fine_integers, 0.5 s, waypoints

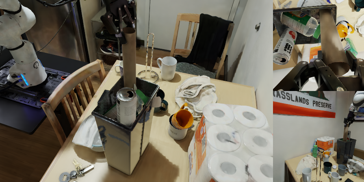R 652 -156 535, 35 -10 -93, 23 97 -2, 47. Camera 871 -717 891, -23 68 -70, 95 33 1
65231,-15628,53533,3110,27552,-870,4743

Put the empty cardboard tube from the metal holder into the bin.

63967,-14911,52190,3249,27276,-1205,708
